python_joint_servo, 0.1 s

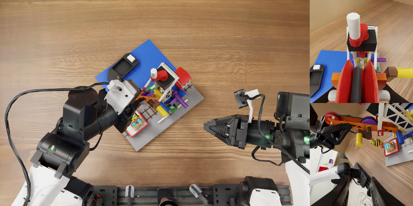R joints -7 51 46 -64 -69 -4, 171 -109 264, 24 91 -34, 35 -40 -84, 26. L joints -25 50 43 -24 20 12, 252 74 258, 60 -64 -48, -73 -68 0, 27. Camera 29 21 890, 31 1 -95, -1 -100 -1
right.servo_j([-0.119, 0.895, 0.801, -1.111, -1.205, -0.070])
right.gripper.move(0.026)
left.servo_j([-0.429, 0.871, 0.743, -0.412, 0.343, 0.208])
left.gripper.move(0.027)

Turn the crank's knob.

right.servo_j([-0.124, 0.897, 0.808, -1.107, -1.208, -0.078])
left.gripper.move(0.022)
